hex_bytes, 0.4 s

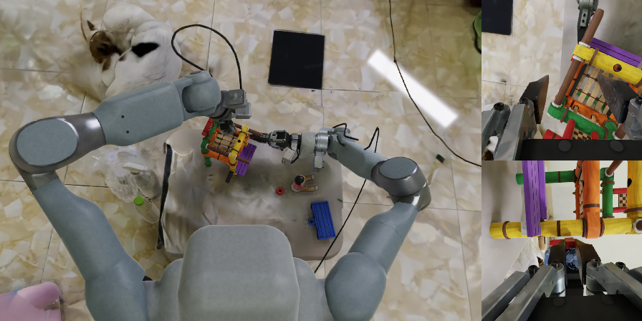R 44 1190 534, -99 0 13, -1 -100 0, 12. L -14 1062 527, 26 94 23, 4 22 -97, 55. Camera 1285, 0 94 35, 100 0 0

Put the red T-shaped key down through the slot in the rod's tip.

81D7F280F800800800FFF800800800800800800747
